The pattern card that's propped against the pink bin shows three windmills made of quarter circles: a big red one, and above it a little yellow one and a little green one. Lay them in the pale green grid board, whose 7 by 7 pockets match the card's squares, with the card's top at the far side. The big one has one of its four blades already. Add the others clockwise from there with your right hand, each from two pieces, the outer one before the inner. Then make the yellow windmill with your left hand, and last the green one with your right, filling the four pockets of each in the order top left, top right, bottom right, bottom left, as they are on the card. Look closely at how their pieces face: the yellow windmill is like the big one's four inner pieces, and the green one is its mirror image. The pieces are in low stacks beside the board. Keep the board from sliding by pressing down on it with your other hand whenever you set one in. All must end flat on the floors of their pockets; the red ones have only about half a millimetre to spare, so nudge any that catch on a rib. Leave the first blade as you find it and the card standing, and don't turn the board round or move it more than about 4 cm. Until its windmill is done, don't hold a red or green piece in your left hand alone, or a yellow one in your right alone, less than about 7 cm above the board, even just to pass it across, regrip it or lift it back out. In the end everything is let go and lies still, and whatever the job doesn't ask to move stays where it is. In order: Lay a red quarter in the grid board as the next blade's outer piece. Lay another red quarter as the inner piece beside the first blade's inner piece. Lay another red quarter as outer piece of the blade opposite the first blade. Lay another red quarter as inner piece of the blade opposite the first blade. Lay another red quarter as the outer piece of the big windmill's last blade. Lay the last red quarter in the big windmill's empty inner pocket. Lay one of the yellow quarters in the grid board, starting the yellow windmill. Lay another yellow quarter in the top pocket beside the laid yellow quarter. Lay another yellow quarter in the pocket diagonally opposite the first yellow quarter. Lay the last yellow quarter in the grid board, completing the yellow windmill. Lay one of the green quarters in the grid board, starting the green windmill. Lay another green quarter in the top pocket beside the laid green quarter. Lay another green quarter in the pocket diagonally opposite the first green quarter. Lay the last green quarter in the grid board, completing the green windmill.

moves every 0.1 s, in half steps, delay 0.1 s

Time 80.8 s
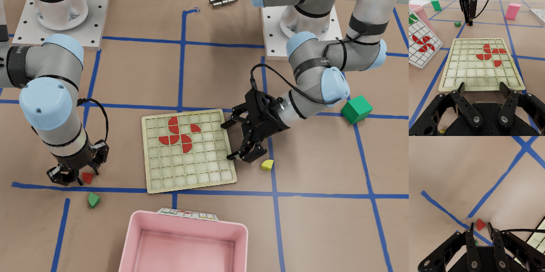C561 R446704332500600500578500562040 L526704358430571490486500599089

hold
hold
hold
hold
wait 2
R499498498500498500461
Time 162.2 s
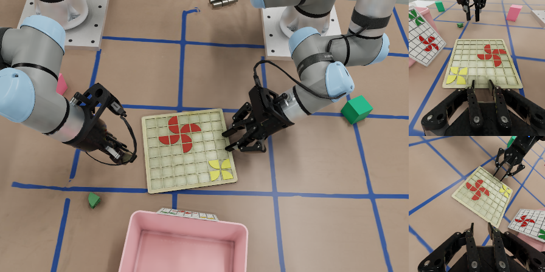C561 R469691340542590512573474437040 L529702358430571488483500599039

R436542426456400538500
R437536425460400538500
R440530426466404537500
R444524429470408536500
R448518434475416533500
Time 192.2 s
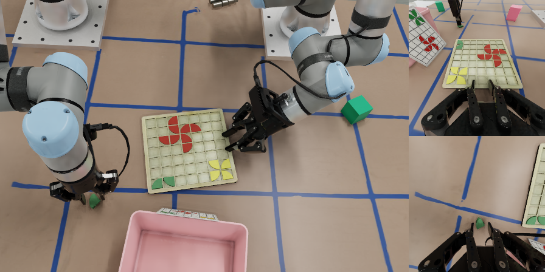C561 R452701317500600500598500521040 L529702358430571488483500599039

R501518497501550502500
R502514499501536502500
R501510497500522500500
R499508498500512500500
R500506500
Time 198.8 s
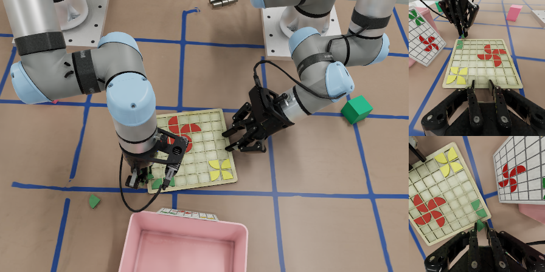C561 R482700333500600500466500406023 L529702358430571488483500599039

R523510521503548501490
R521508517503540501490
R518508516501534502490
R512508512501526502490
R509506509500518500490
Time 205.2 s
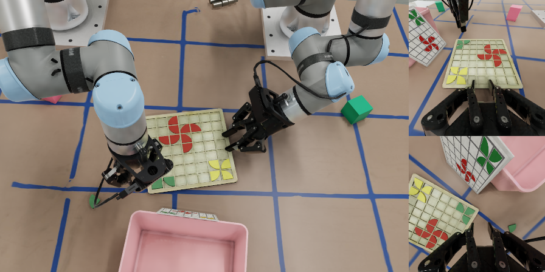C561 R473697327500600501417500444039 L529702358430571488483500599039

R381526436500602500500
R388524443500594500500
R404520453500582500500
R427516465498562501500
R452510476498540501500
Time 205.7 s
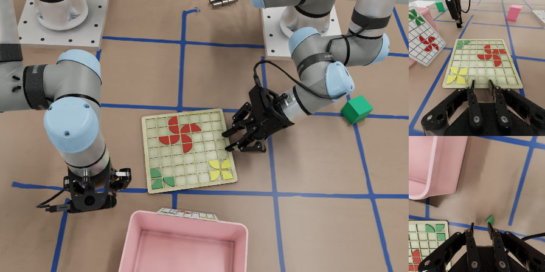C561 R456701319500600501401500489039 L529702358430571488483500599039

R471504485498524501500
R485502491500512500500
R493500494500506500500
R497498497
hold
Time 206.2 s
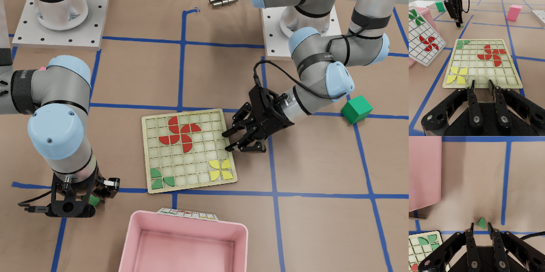C561 R452702317500600501400500499039 L529702358430571488483500599039

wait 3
R502502499499492498500
R500508500499476498500
R498516501499460498500
R499518503500456500500
R498518505500464500500
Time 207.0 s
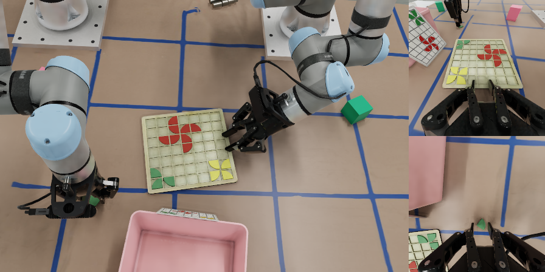C561 R452702317501600500401501489039 L529702358430571488483500599039

R500514504500476500500
R499510503500486500500
R499508503500492500500
R499506503
R499504503
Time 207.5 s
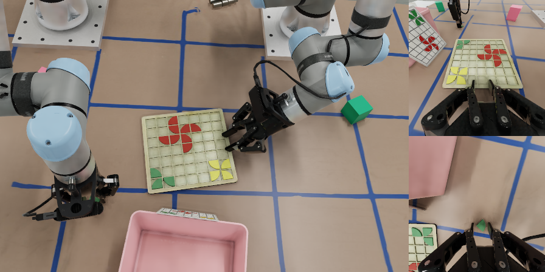C561 R452703317501600500402501479039 L529702358430571488483500599039

R499504503
hold
hold
hold
hold
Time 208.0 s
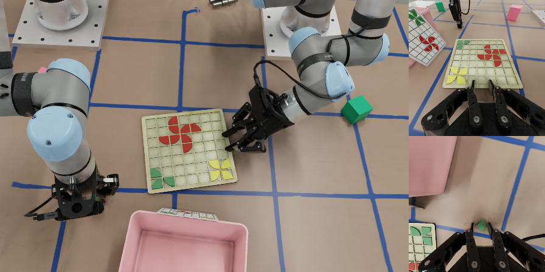C561 R452704317501600500402501478039 L529702358430571488483500599039

hold
R500498500500502500461
R500498500500502500461
R500498500500502500461
hold
R500498500500500500470
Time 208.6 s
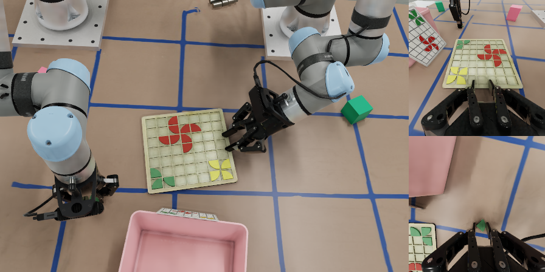C561 R452704318501600500402501479023 L529702358430571488483500599039

R500498500500500500477
R500494500500500500477
R500488500500500500477
R502476499
R501464497
R501450497
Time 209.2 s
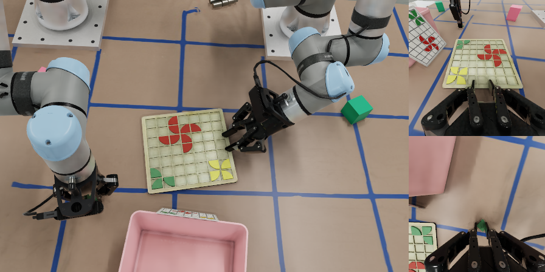C561 R452703318501600501402501479023 L529702358430571488483500599039

R501438497
R501448497
R501462497
R501476497
R501488497
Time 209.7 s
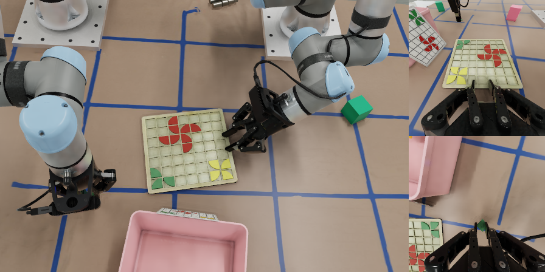C561 R452696318501600501402501479023 L529702358430571488483500599039

R501494497
hold
hold
hold
hold
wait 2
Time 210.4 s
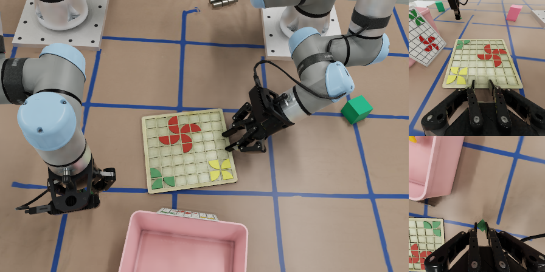C561 R452694317501600500402501479023 L529702358430571488483500599039

R501504502
R499504503
R499504503
hold
hold
hold
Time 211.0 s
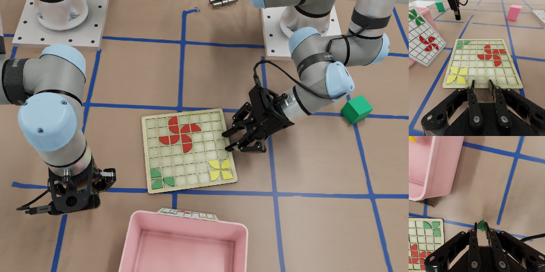C561 R452695317501600500402501479023 L529702358430571488483500599039

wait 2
R501498502500498500490
R505500502500492500490
R510500502500486500490
R515500504500476500490
R523502507500466500490
R528504509500456500490
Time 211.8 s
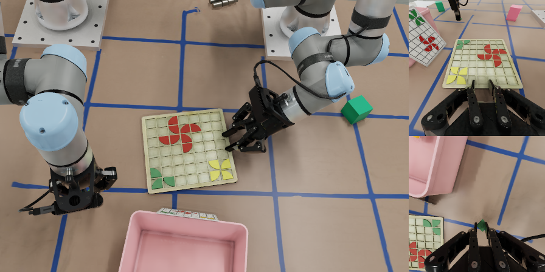C561 R453695318500600501404501472023 L529702358430571488483500599039

R536506512500446500490
R542506514500438500490
R547508516500428500490
R550508519500422500490
R554508522498414501490
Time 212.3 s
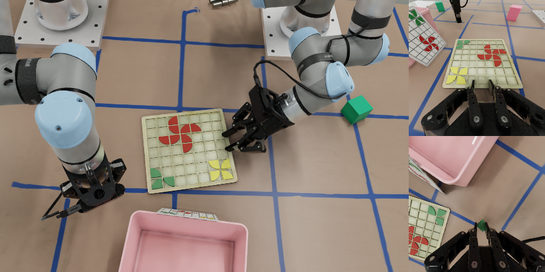C561 R459696320500600501417501444023 L529702358430571488483500599039

R557508525498410501490
R560510526498404501490
R563510527500400500490
R565510527500398500490
R566510529500396500490
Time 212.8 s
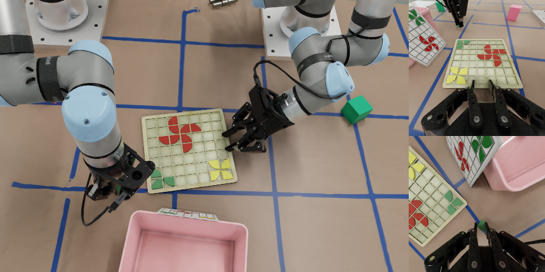C561 R468697324500600501454500411023 L529702358430571488483500599039

R567510531500394500490
R565510532500394500490
R564510535500396500490
R564510535500396500490
R561510534500400500490
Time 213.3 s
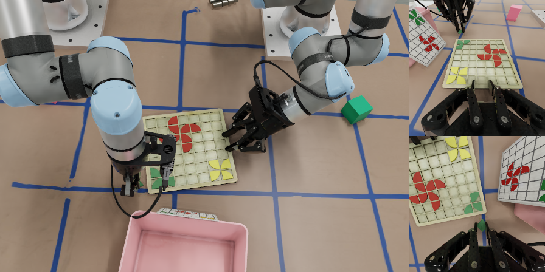C561 R477699329500600501507501400023 L529702358430571488483500599039

R560510534500402500490
R557510533500406500490
R552510531500412500490
R549508530500418500490
R544508528500424500490
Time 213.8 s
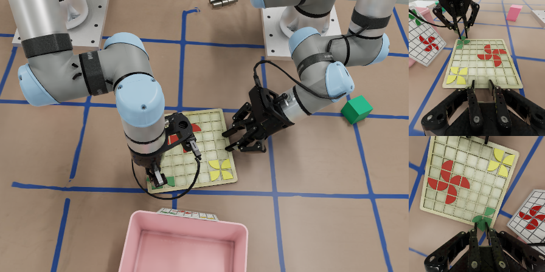C561 R486700334499600501554501416023 L529702358430571488483500599039

R540506526499432498490
R535506524499440498490
R529506520499450498490
R524504515500460500490
R518504511500472500490
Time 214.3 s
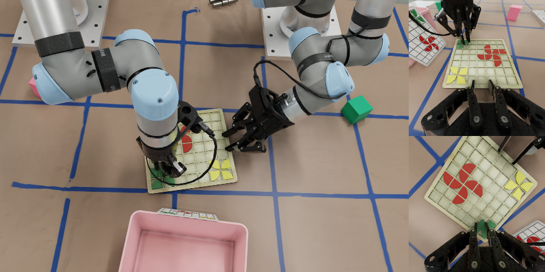C561 R491701337500600500578500437023 L529702358430571488483500599039

R512502508500482500490
R508500503500490500490
R504500500
hold
hold
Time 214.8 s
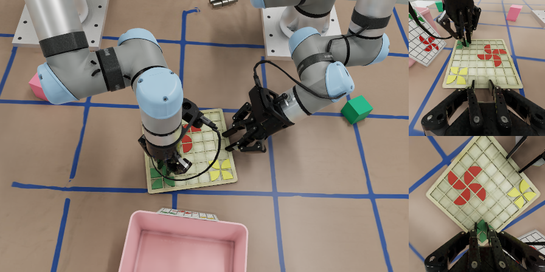C561 R492702338500600501582501443023 L529702358430571488483500599039

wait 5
R500504500
R500508500
R500508500
R500506500
R500504500
hold
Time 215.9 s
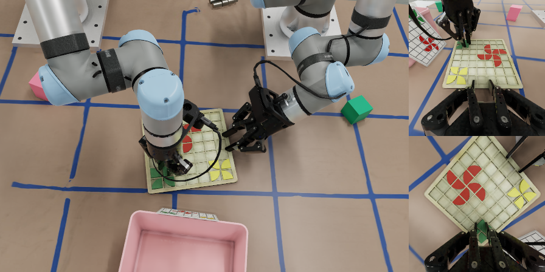C561 R492702338500600500582501443023 L529702358430571488483500599039

R498502501500500500514
R498502501500500500509
R498502501500500500509
R500500500500500500509
R493500503500500500509
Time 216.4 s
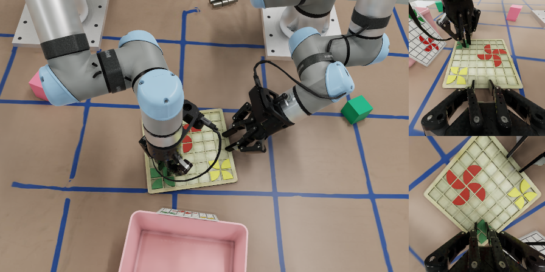C561 R492703338500600500582500443035 L529702358430571488483500599039

R486500508
R486500508
R488498508
R493496503
R496494502
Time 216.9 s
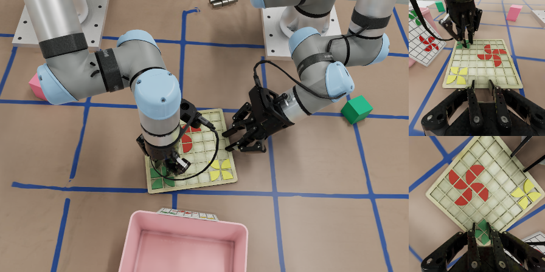C561 R491703339500600501582501443032 L529702358430571488483500599039

R498494501
R498496501
R499496498
R499490498500500500507
R499486498500500500507
R500474500500500500507
R499464498500500500507
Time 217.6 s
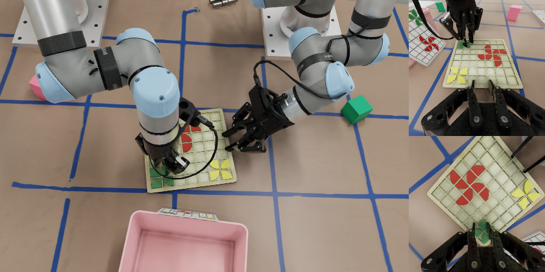C561 R490702340500600501582501443035 L529702358430571488483500599039

R501450497
R501440497
R501450497
R501464497
R503478497
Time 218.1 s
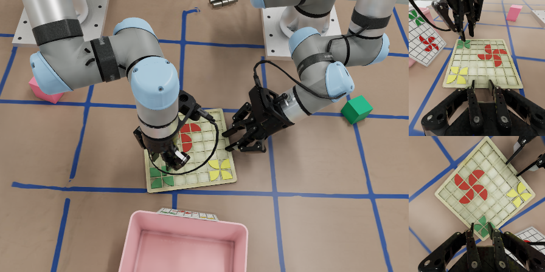C561 R490695340500600501582501443039 L529702358430571488483500599039

R503488497
R503494497
hold
hold
hold
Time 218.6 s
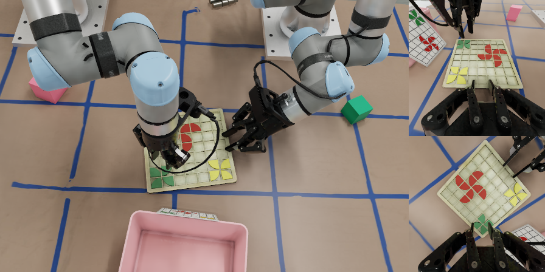C561 R490693339500600501582501443039 L529702358430571488483500599039

R501504502
R501504502
R501504502
R499504503
R499504503
R497504503
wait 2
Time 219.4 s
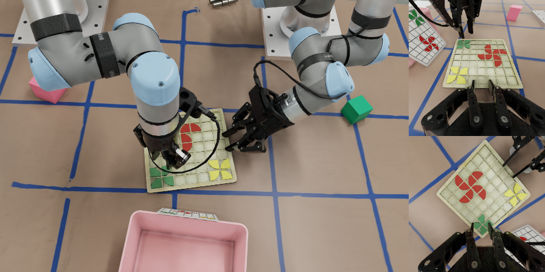C561 R491693339500600501582501443039 L529702358430571488483500599039

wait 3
R499494498 L501494502
R501490497 L501488502
R502478499 L501470502
R501464497 L500450500
R501438497497500499540 L500418500500500500540
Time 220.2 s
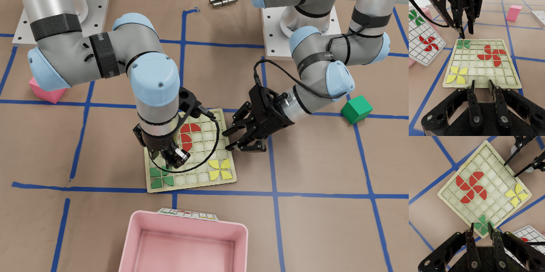C561 R490693340499600501582501443039 L529700359431571488483499599039

R501420497497500499540 L499390498500500500540
R501404497497500499540 L499368498500500500540
R501394497498500501540 L500352500498500501540
R502414499500500500540 L500382500498500501535
R502438499500500500526 L500416500498500501519
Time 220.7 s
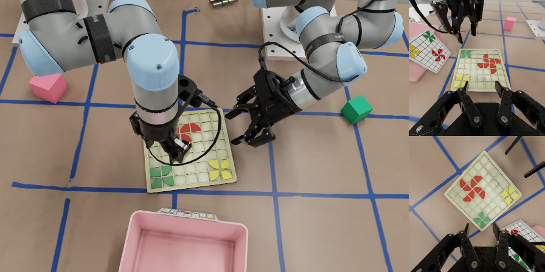C561 R490681339499600501582501443079 L529683359431571488483499599079

R502462499500500500511 L500450500498500501510
R504478498500500500510 L500474500500500500510
R504486498499500498506 L500486500
R504490498 L500492500
R502494499
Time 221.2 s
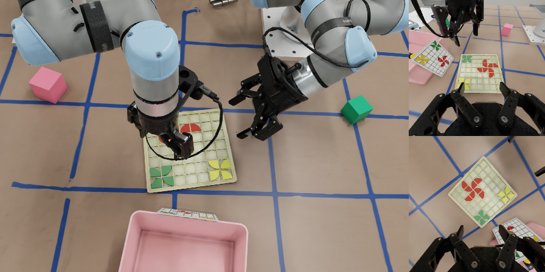C561 R490677339500600501582501443089 L529677359430571488483499599089

R502496499
hold
L500504500
L500504500
L500504500
hold
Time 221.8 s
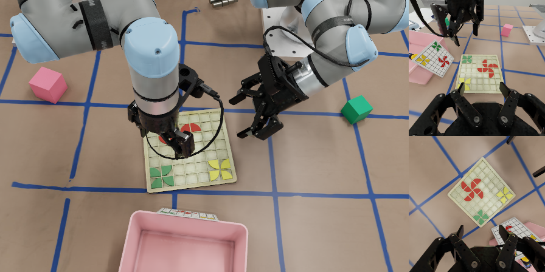C561 R491676339500600500582500443089 L529676359430571488483500599089

hold
hold
hold
hold
hold
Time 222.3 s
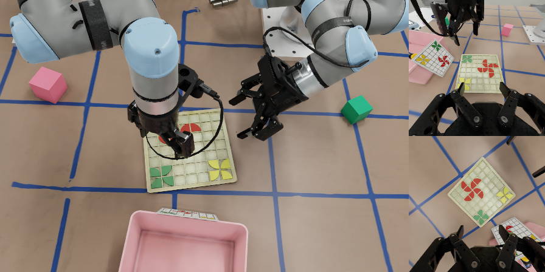C561 R491676339500600500582500443089 L529677359430571488483500599089

hold
hold
hold
hold
hold
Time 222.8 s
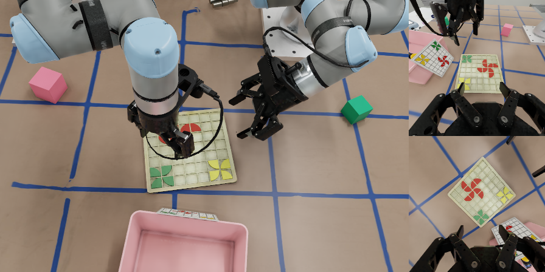C561 R490676339500600500582500443089 L529677359430571488483499599089

hold
hold
hold
hold
hold
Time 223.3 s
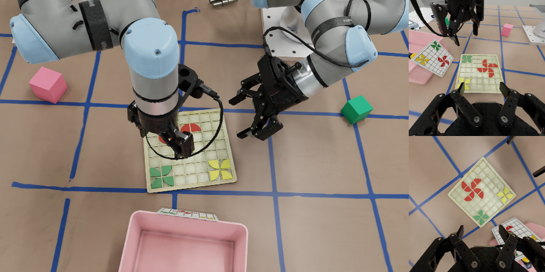C561 R490676339500600501582500443089 L529677359430571488483499599089

done
